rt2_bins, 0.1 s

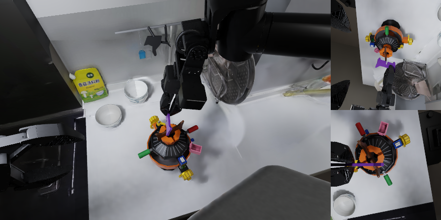R 443 -10 290, -2 21 -98, 23 95 20, 6. L 322 211 404, 18 -80 -58, 21 -55 81, 92. Camera 143 81 766, 54 -15 -83, -26 -97 0

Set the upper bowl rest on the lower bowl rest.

0 126 128 128 125 126 135 255 128 128 128 128 128 128 0
